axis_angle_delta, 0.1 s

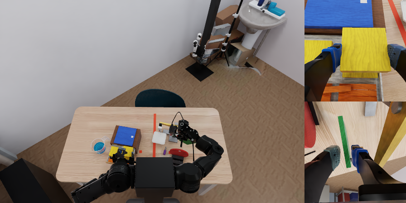R 311 -189 175, 11 -22 -97, 97 -20 16, 19. L 217 172 143, 82 -15 -56, -17 -99 2, 63. Camera -180 -2 1279, 57 1 -82, 1 -100 -1

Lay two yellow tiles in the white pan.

right gripper: 2.0
left position: 0.3 -2.7 1.3; rotation: 0.68 0.56 -0.47 1.2; gripper: 5.0
